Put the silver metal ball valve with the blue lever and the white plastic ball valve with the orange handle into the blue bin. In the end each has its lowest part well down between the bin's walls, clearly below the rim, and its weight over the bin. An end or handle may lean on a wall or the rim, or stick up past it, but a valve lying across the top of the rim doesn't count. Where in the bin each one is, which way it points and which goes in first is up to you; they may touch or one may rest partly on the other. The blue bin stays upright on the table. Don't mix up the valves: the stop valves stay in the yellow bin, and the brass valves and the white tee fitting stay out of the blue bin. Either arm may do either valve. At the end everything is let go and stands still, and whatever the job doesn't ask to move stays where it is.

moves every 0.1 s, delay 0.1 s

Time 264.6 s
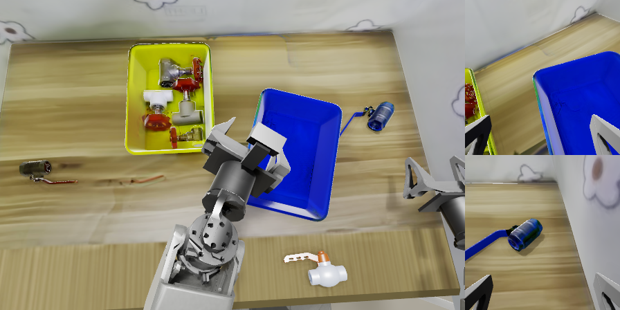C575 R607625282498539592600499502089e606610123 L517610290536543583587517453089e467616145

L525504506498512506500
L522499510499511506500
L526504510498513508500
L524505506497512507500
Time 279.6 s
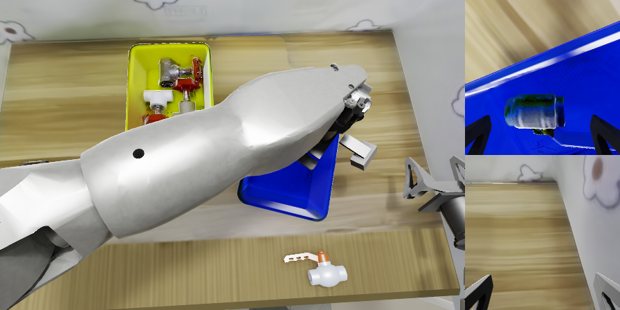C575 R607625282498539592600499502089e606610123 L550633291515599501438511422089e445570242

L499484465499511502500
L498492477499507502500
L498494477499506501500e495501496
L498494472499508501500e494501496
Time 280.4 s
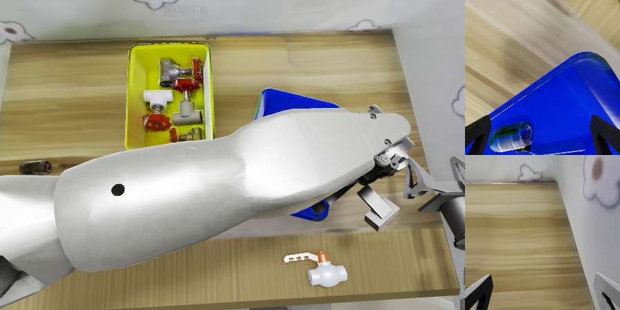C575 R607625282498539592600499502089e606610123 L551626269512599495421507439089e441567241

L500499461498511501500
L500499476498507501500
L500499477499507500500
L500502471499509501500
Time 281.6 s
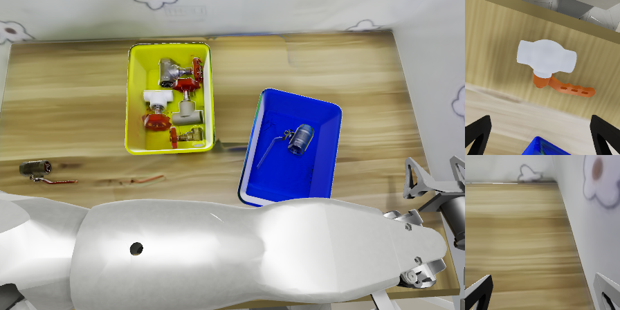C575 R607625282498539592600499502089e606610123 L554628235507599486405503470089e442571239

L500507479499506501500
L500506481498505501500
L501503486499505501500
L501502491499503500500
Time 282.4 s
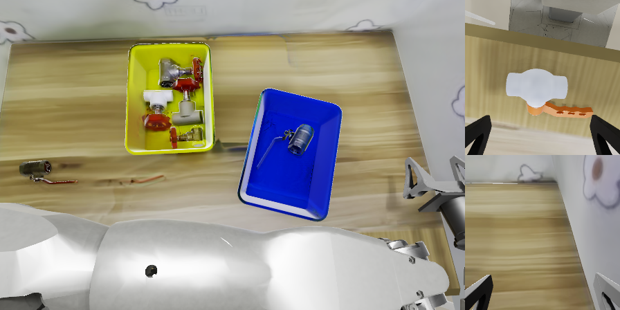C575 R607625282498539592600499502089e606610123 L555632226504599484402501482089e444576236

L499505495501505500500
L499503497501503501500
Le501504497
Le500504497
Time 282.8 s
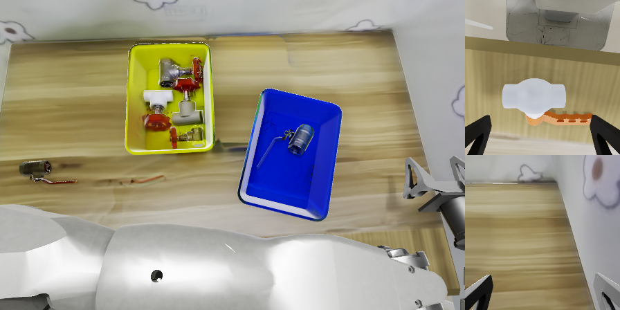C575 R607625282498539592600499502089e606610123 L555634224503599485401501488089e445577236

hold
hold
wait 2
L502511498
L504521496499500501500
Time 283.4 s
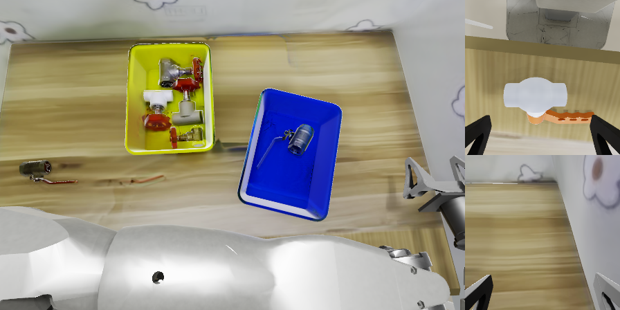C575 R607625282498539592600499502089e606610123 L555634225503599485401501488089e445578235

L504519495
L503517495e503515487
L503515499e501515486
L502515497
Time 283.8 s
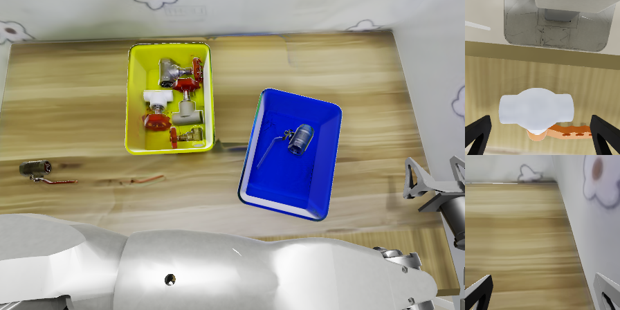C575 R607625282498539592600499502089e606610123 L556640224502599485401501489089e447581233

L500513497
L501509499
L502508501e500510490
L502508500501500499500e500511488
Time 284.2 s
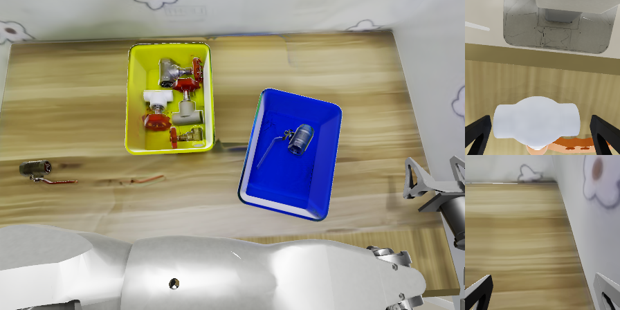C575 R607625282498539592600499502089e606610123 L556644224502599484401500488089e447584230

L501510496
L499508498500501500500
L500507501
L500504502e500504495
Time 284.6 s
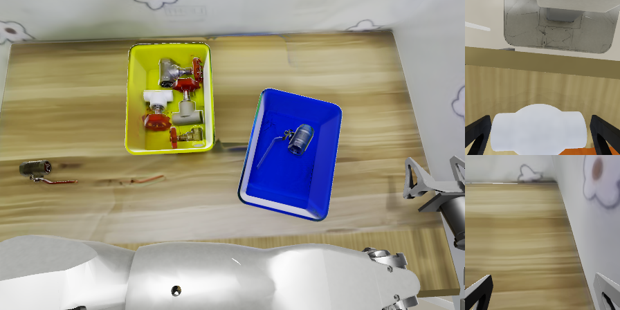C575 R607625282498539592600499502089e606610123 L557647223502599485401501489089e448587227

L500502501e499504495
hold
hold
hold
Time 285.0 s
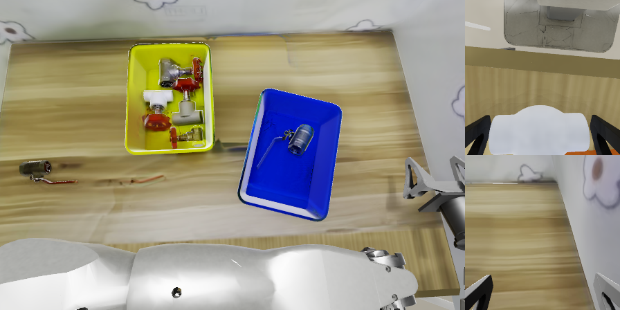C575 R607625282498539592600499502089e606610123 L557648223503599485401501490089e448588227

hold
L500500501500500500460
L500500501500500500460
L500500500500500500460
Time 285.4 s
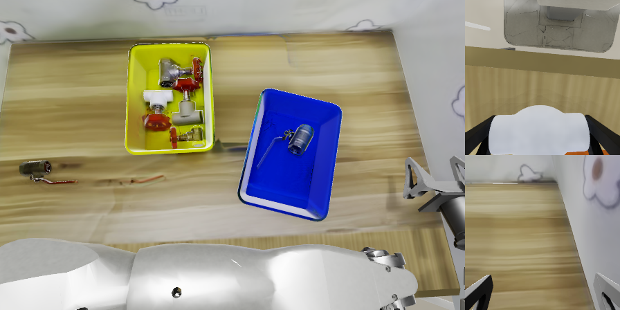C575 R607625282498539592600499502089e606610123 L557648223503599485401501490075e448588227

L500500500500500500460
L500500500500500500460
L500500500500500500460
L500489505501499499490
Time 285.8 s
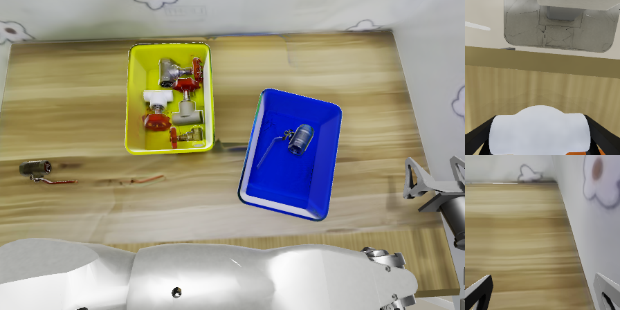C575 R607625282498539592600499502089e606610123 L557648223503599485401501490073e447588227

L500477509502498497490
L496467515502496497490
L492463518502495498490
L488461526501492499490
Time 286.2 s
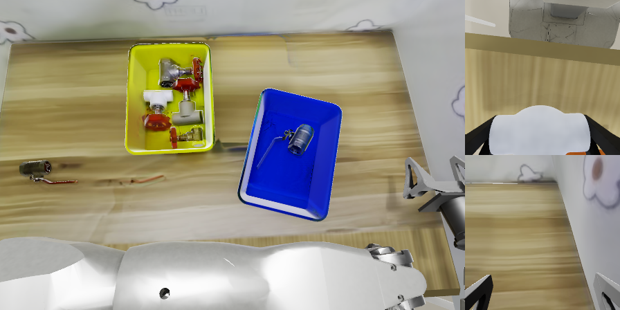C575 R607625282498539592600499502089e606610123 L556640226506599487401504486073e445586228

L486460530501489499490
L485465536500487500490e482469517
L484470539498486500490e483466519
L487476544498486500490
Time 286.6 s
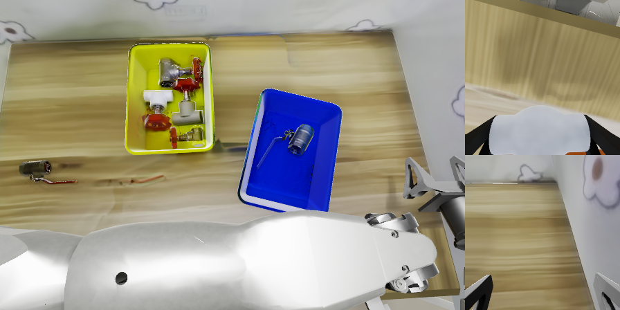C575 R607625282498539592600499502089e606610123 L551626237508599486404504472073e439578231

L488484545500487500490
L491492533500490500490
L492496528498491500490e494481510
L493497530498491500490e495479512
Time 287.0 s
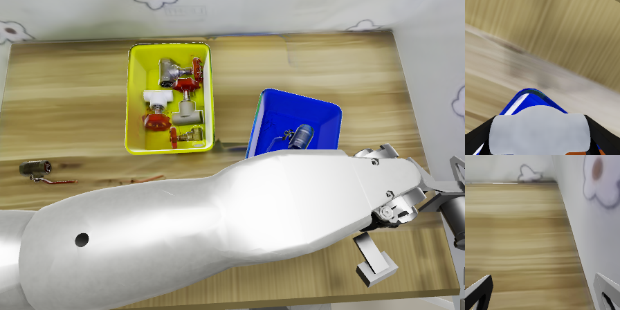C575 R607625282498539592600499502089e606610123 L546620252511598486410504457073e436570235

L493494536500491501490
L494494536502492500490
L495499524500494500490
L496502517499495500490e498488507
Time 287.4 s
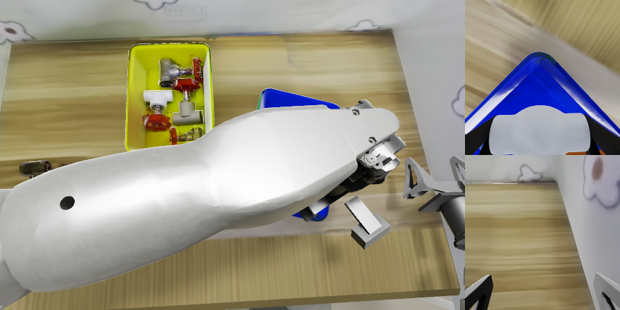C575 R607625282498539592600499502089e606610123 L543619264511598487415503448073e434565237

L497501513499496500490e499486508
L497498515501497501490
L499496512
L500498508500498500490
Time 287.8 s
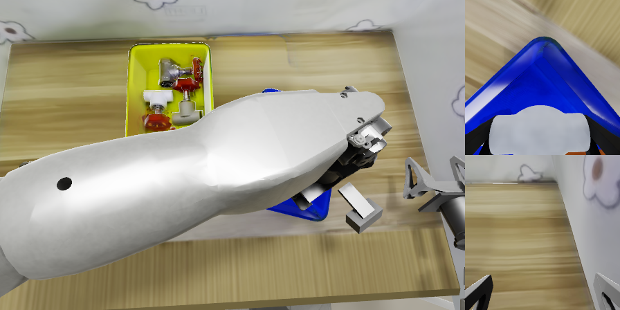C575 R607625282498539592600499502089e606610123 L542621268511598486417501444073e434563239

L500501506500497499490
L500501507e499492504
L500501508500497499490e499490505
L499499510
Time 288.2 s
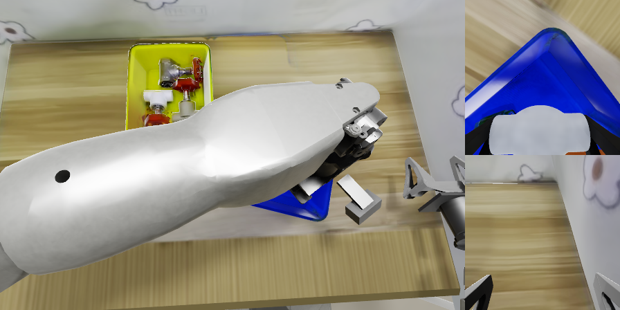C575 R607625282498539592600499502089e606610123 L542621270512598486419502442073e434562239

L500499508
L501498503
L501498501
L501498501
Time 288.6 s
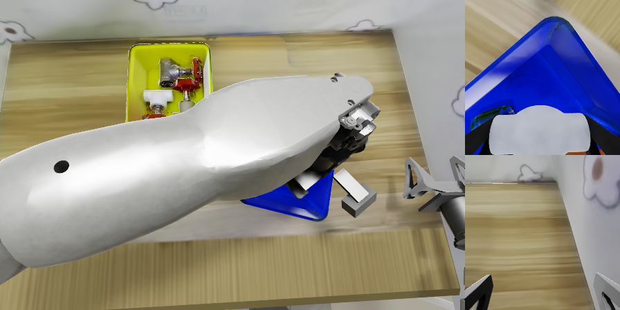C575 R607625282498539592600499502089e606610123 L541622272512598486420501440073e434560240

L501498500
L501498500
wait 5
L500515500498498500490
L498530500497496499490
L497530499497497500490
L498531495497497499490
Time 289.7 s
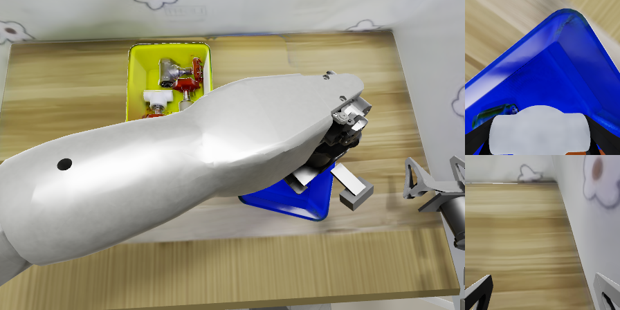C575 R607625282498539592600499502089e606610123 L541626274515598486422503437073e434562240

L501528497498498498490
L502525499498498497490
L501521500
L501518499499499499490
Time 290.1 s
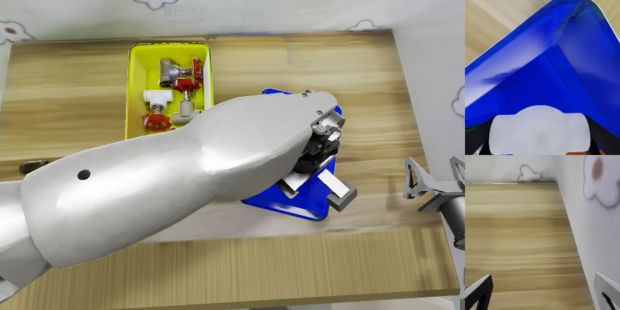C575 R607625282498539592600499502089e606610123 L541636273518597484424503435073e434566237

L502515498
L501511498500499499490
L501509498
L500510499
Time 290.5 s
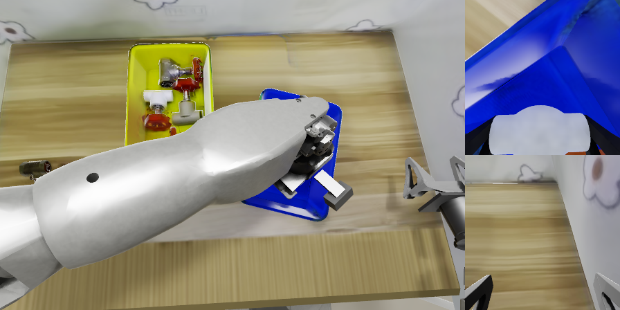C575 R607625282498539592600499502089e606610123 L542640273520597484425504434073e435568236

L499511499
L500509500
L501508498
L501508499500501500490
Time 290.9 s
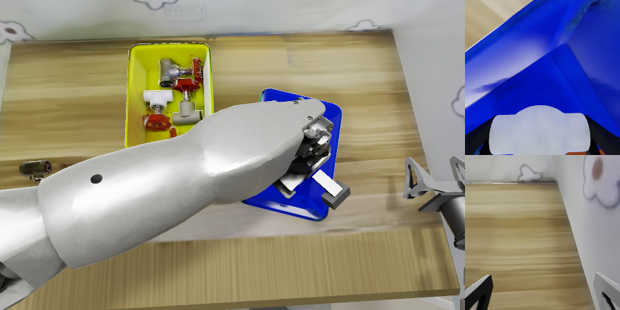C575 R607625282498539592600499502089e606610123 L542642274520597484426505433073e435569235

L501507499500501500519
L500505499500501500519
L500503498500500500518
L500503498500500500505
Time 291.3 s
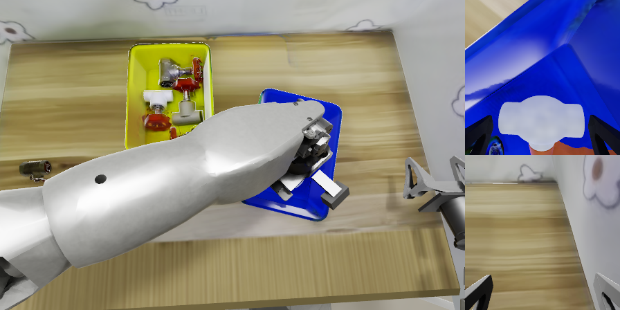C575 R607625282498539592600499502089e606610123 L542643274521597484425505434088e436570235

L499503498
L499503498
L499503499
hold
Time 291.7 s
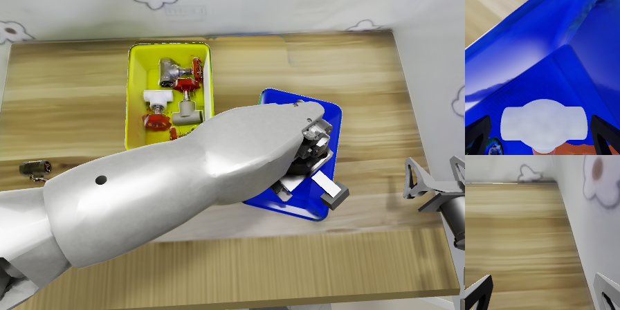C575 R607625282498539592600499502089e606610123 L542643274521597484425505434089e436570235

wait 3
L499490503501500500500
L498480506502500499500
L496469505
L493463505502500499500
L492456502501500499500
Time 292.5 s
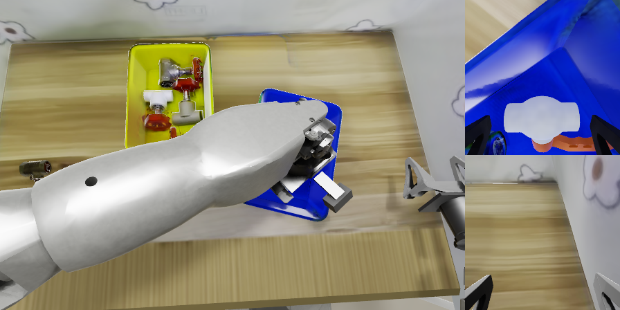C575 R607625282498539592600499502089e606610123 L542638273521597485424506435089e434568235

L491454496500499499500
L490453491498498499500
L488455489498498500500
L488463487496498501500e488490496
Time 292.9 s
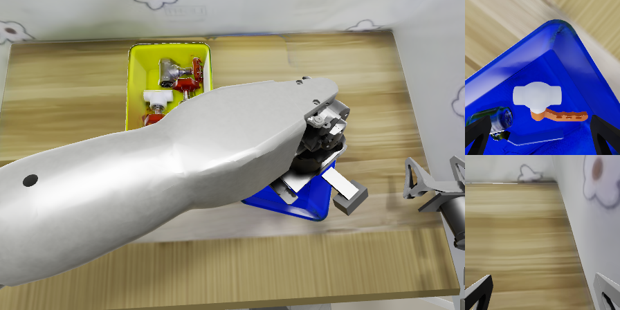C575 R607625282498539592600499502089e606610123 L539621271522596484425506434089e428562235

L490471486495497502500e491492497
L495485491497498501500
L497496495
L499499498
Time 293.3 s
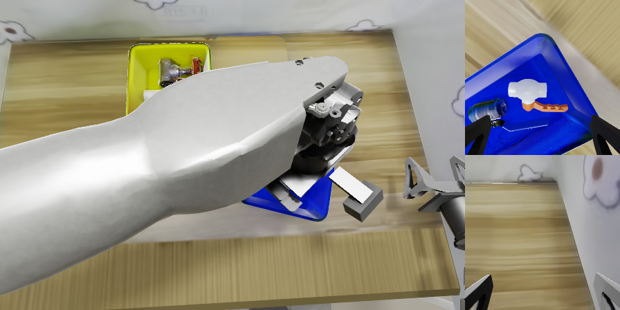C575 R607625282498539592600499502089e606610123 L536611267522596481427503431089e425558234

hold
hold
hold
hold
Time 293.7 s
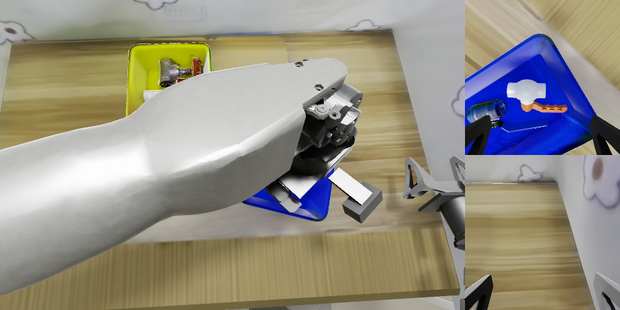C575 R607625282498539592600499502089e606610123 L536611267522596481427503431089e425558234

hold
hold
hold
hold
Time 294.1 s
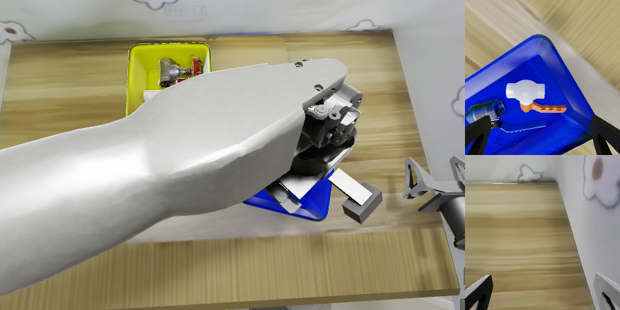C575 R607625282498539592600499502089e606610123 L536611267522596481427503432089e425558234

hold
hold
hold
hold
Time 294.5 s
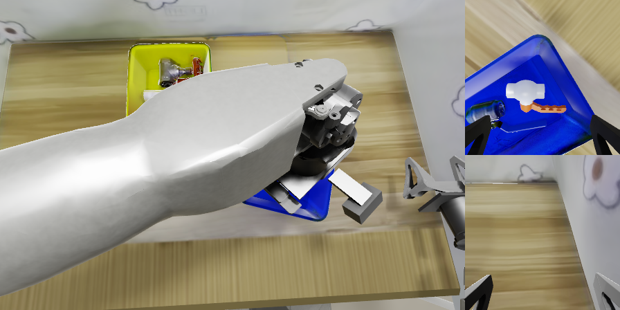C575 R607625282498539592600499502089e606610123 L536611267522596481427503432089e425558234

done
